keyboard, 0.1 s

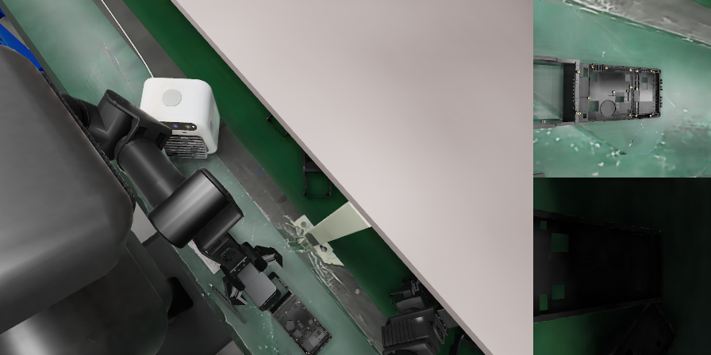R 371 780 -84, 53 82 23, 40 1 -92, 76. L -8 736 -50, 40 82 -42, -72 0 -69, 100. Camera 841, 0 96 26, 100 0 0

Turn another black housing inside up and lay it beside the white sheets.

R> a1 r2 s1 x31 L> d1 w1
